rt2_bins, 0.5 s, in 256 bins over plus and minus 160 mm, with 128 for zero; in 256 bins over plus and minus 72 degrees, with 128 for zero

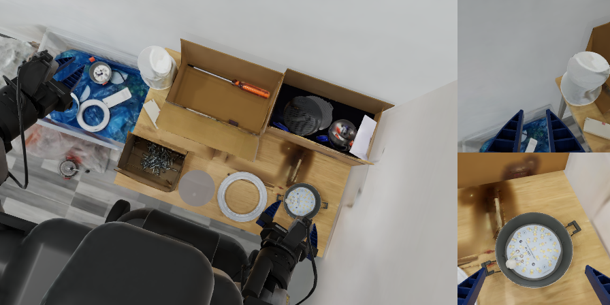R 193 -275 58, 67 -18 -72, -26 -96 0, 101. L 348 310 258, 77 -24 -59, -34 -94 -6, 23. Camera 215 -76 1199, 7 1 -100, 33 -94 1

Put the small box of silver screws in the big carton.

0 128 128 128 128 128 128 0 134 37 128 163 129 69 200
